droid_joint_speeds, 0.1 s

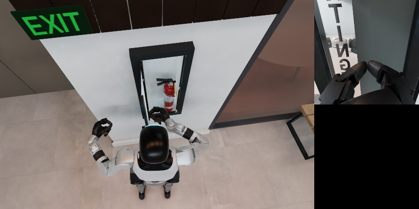R joints -33 -41 48 -21 61 21 -38, 283 36 944, -3 100 0, 100 3 -4, 0, tips -10 85 128, -8 91 124, -48 46 59. L joints 5 34 32 14 -32 14 -50, 235 258 925, 14 -97 19, 99 15 -1, 0, tips -1 80 121, 1 86 128, 45 45 60. Camera -199 -20 1946, 48 1 -87, -2 -100 -2

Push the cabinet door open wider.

[-0.07, 0.36, 0.07, -0.05, 0.00, 0.17, -0.60, 1.00, 0.000, 0.000, 0.000, 0.000, 0.000, 0.000, 0.000, 0.000, 0.000, 0.00, 0.00, 0.00, 0.00, 0.00, 0.00, 0.00, 1.00, 0.000, 0.000, 0.000, 0.000, 0.000, 0.000, 0.000, 0.000, 0.000]
